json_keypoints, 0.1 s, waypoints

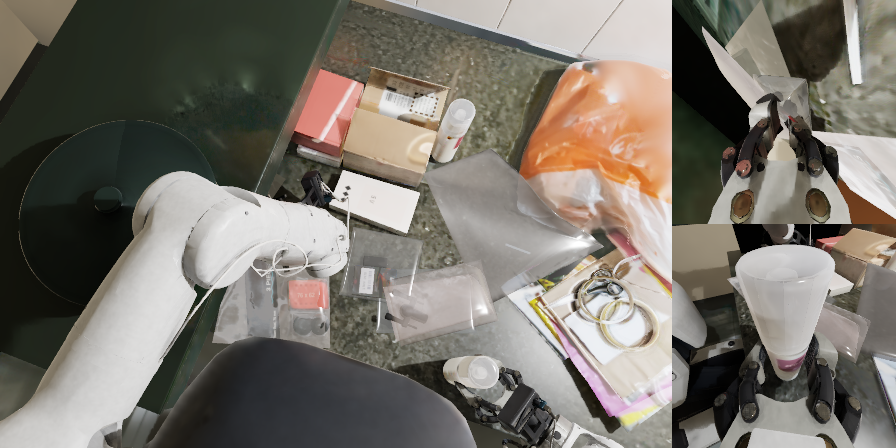R 244 -237 97, 40 89 -23, 91 -41 0, 55. L 441 240 30, 30 65 -69, -52 -50 -69, 0. Camera 184 -8 987, 27 8 -96, 29 -96 0
{"right": {"points": [196.1, -343.4, 124.4, 209.9, -221.4, 97.4, 278.0, -252.0, 97.1]}, "left": {"points": [404.9, 161.8, 113.5, 435.7, 235.3, 23.3, 446.1, 245.3, 37.2]}}

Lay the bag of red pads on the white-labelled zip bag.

{"right": {"points": [196.0, -343.6, 124.8, 228.4, -230.0, 97.5, 259.3, -243.9, 97.4]}, "left": {"points": [414.4, 152.4, 116.0, 449.8, 219.5, 22.5, 461.1, 229.2, 35.9]}}
